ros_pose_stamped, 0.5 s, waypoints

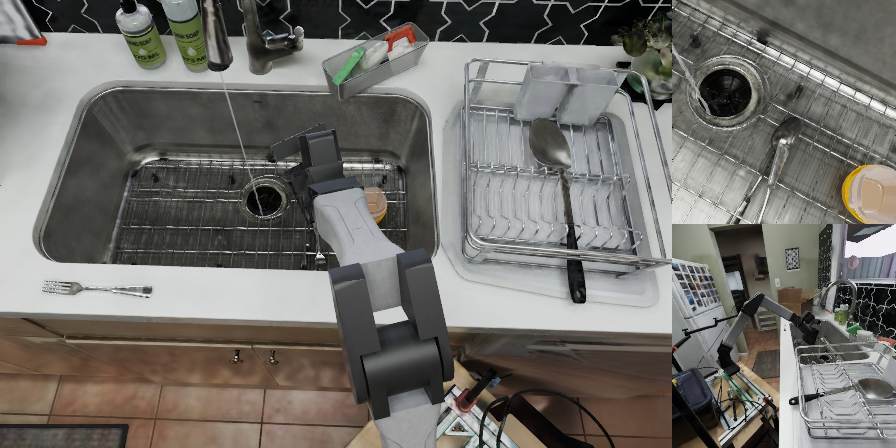R 476 -274 235, 56 -26 -79, -30 -95 10, 31. Camera 150 0 1001, 33 -31 -89, -69 -73 0
pose: {position: {x: 0.4764, y: -0.2742, z: 0.2353}, orientation: {x: 0.936, y: -0.130, z: 0.311, w: 0.098}}
gripper: {position: 0.0311}

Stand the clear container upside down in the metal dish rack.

pose: {position: {x: 0.4402, y: -0.3494, z: 0.1546}, orientation: {x: 0.913, y: -0.271, z: 0.282, w: 0.117}}
gripper: {position: 0.0309}
